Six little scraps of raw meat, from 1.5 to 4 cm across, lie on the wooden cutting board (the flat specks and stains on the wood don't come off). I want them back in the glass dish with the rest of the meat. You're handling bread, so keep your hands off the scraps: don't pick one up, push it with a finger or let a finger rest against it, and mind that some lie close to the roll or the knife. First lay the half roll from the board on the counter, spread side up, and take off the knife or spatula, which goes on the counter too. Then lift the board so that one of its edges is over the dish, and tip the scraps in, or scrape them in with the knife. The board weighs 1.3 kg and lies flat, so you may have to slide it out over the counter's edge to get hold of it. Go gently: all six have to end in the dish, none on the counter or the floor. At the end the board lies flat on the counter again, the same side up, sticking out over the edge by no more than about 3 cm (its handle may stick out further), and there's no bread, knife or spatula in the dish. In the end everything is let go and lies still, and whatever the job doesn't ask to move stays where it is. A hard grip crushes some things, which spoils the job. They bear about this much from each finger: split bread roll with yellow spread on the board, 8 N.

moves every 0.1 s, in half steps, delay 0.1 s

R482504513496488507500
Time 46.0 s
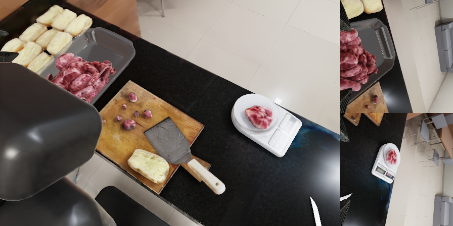C561 R576627255516557580598503478095e512638184 L394629378568558544555498417095e351640290

R464508526493476514500
R446512540489466521500
R436516546487460525500
R427518550483454525500e574434475
R421518554480452526500e587426484
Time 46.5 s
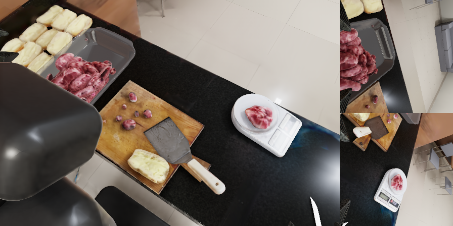C561 R563629264484563576598519504095e523631181 L394629378568558544555498417095e351640290

R424518547476452521500
R423518548476452517500
R421516549478454511500
R422514547481458506500
R424512544484462501495e574444549
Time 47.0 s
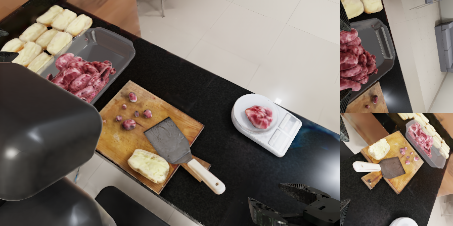C561 R540635278444570545582541540095e545615187 L394629378568558544555498417095e351640290

R426512543488466496495e567446554
R432514537493472492500
R429516538497476492500
R426520539500480491500
R425524540503482490500
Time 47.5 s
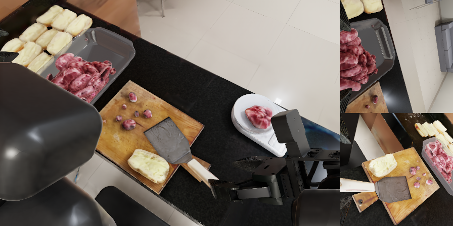C561 R523640287439574527574541554089e557609200 L394629378568558544555498417095e351640290

R425530540506484488500
R429534538506488488500
R428538535506486485500
R430542536505484482500e519488586
R430542536506478476500e517484603
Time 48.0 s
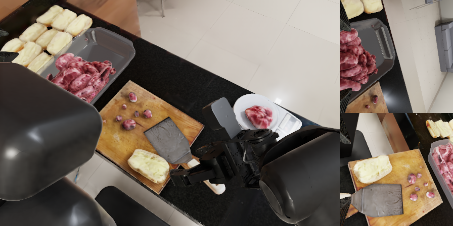C561 R501652297446581522570529565089e562609221 L394629378568558544555498417095e351640290

R432544532508474471500
R435538530510470467500
R440536525510468467500e491468631
R455528522508470471500
R465522516507472474500
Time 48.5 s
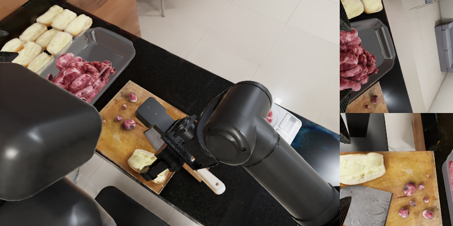C561 R487662303464591519559507580089e563605246 L394629378568558544555498417095e351640290

R479510510504484484500e489470557
R492502503501494494500e499478520
R504500505
hold
hold
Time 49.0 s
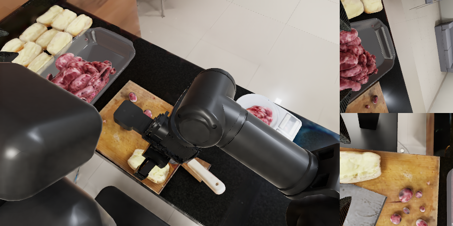C561 R484664305471594518551500586089e560602257 L394629378568558544555498417095e351640290

hold
R500520496
R499540493500498500500
R497562485499496502500
R495572484498496504500e506518467
R494570481496498503495e510496476
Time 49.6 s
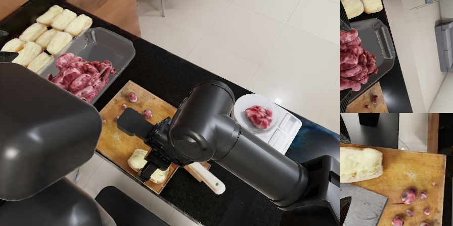C561 R483674305469593519550499587089e560607253 L394629378568558544555498417095e351640290

R506564485496498498495
R502542492498500499495
R502528492498500499495
R501514498498500499495e504486505
R500506496498500499495e505484507
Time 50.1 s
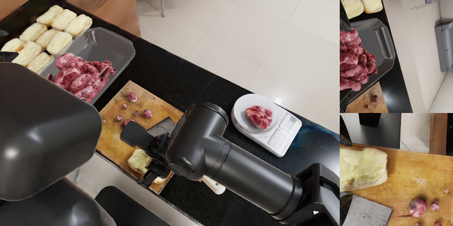C561 R483684302470594516549501587082e561607250 L394629378568558544555498417095e351640290

R504500505501500498495
R501500503500500500495
R500500500500500500495
R500500500500500500495
R500500500500500500495
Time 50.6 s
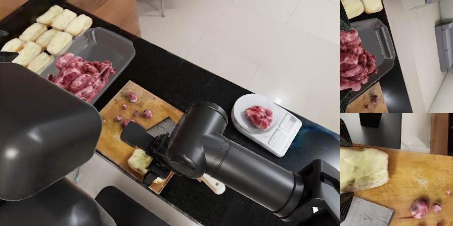C561 R484685303470594517549500587076e561606251 L394629378568558544555498417095e351640290

R500500500500500500495
R500500500500500500495
R500500500500500500495
R500500500500500500495
R500500500500500500495
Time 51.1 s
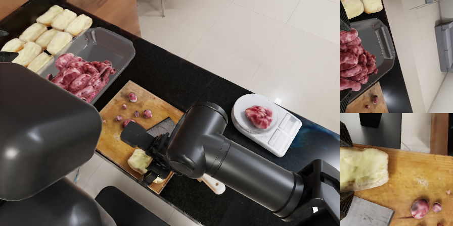C561 R484685303470594517549500587068e561606251 L394629378568558544555498417095e351640290

R500500500500500500495
R500500500500500500495
R500500500500500500495
R500500500500500500508
R500492500
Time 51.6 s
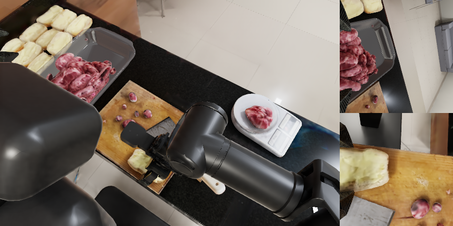C561 R484685303470594517549500587066e561605251 L394629378568558544555498417095e351640290

R500484500
R500464504
R499448506e511456514
R500444509e512446515
R508450511
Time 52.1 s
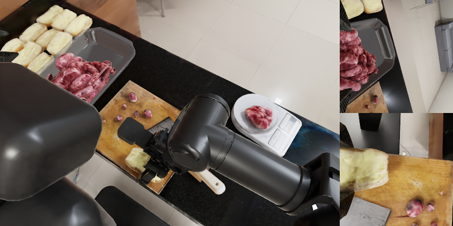C561 R483676302470594516549502587066e562601253 L394629378568558544555498417095e351640290

R506470510
R504488509
R503498504
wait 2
R519492523
R534484547
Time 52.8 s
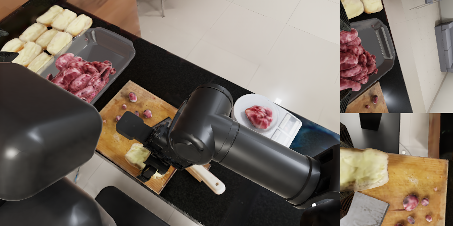C561 R484672303470594516549501587066e563596254 L394629378568558544555498417095e351640290

R555476573503504499500
R563472584e508452502
R573474585501506498500e506450501
R581474584501508498500
R592476561501510498500
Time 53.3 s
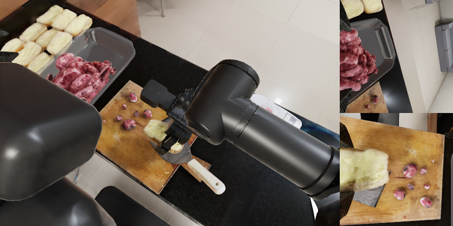C561 R498666322470594517551501586066e565588253 L394629378568558544555498417095e351640290

R602482539501512498500
R616488506501516498500
R627492484500518500500
R633498469498520499500e516504407
R635500464498522499500e511510409
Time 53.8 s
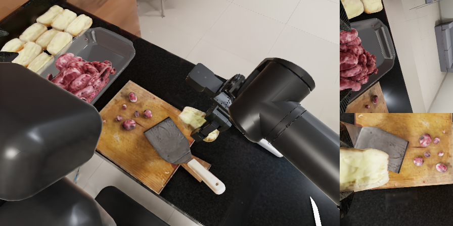C561 R525662327473594521560500580066e568581241 L394629378568558544555498417095e351640290

R628506453499526502500
R632508449500528500500
R630512443500528500500
R629514442500528500500
R629516442497528501500
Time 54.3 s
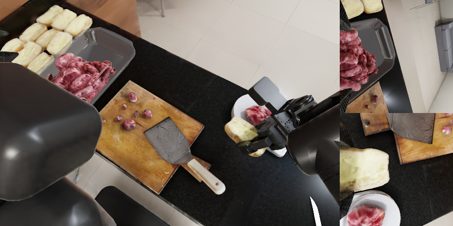C561 R561663314479594527577499564066e569582219 L394629378568558544555498417095e351640290

R629514442497528501500e490514450
R628518449498526499500e492516462
R622524450499526502500
R620530458499522502500
R625530467500520500500
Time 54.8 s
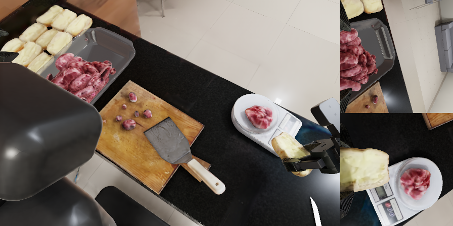C561 R590666304484594531588499547066e567584212 L394629378568558544555498417095e351640290

R610544473497516501500
R598552480497512501500
R569564488497508501500
R550572490497506501500e500544540
R528570494e497544532
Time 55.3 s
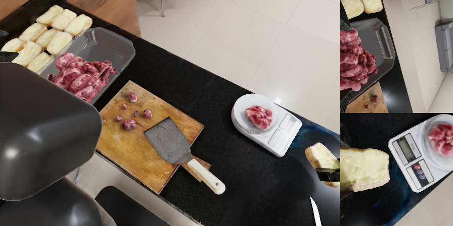C561 R616677299488594532593499537066e568589219 L394629378568558544555498417095e351640290

R509568496
R501550498
R500530500
R500514500500500500520
R498506499500500500520
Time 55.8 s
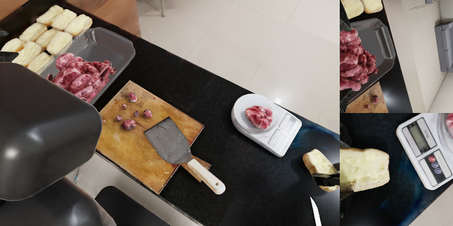C561 R619689299488594532593500537068e568596224 L394629378568558544555498417095e351640290

R498504499500500500515
R498502499500500500506
hold
hold
hold
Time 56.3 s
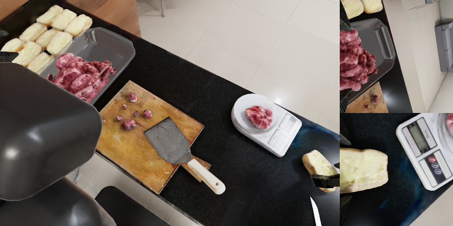C561 R618689299488594532593500537085e568596224 L394629378568558544555498417095e351640290

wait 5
R500476500
R500452500
R490426506
R478416509501496498500
R449420516501490498500
R425430520499490497500
